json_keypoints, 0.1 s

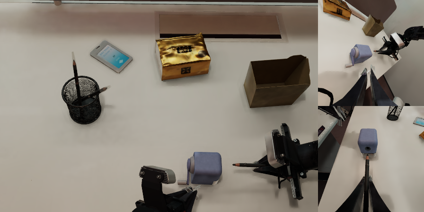R 348 -239 54, -5 79 -61, 100 5 -1, 7. L 261 -76 104, 68 -64 -34, -35 -70 62, 9. Camera 27 4 866, 50 0 -87, 5 -100 3
{"right": {"points": [354.0, -333.5, 127.7, 334.9, -239.5, 54.2, 361.9, -238.2, 53.9]}, "left": {"points": [178.8, 1.0, 145.2, 255.8, -86.5, 113.1, 266.0, -66.0, 94.9]}}

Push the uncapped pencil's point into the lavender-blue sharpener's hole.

{"right": {"points": [354.4, -333.3, 127.8, 339.4, -239.2, 54.1, 359.3, -238.3, 53.9]}, "left": {"points": [177.4, 9.2, 129.4, 245.3, -82.6, 91.1, 256.8, -68.4, 82.8]}}
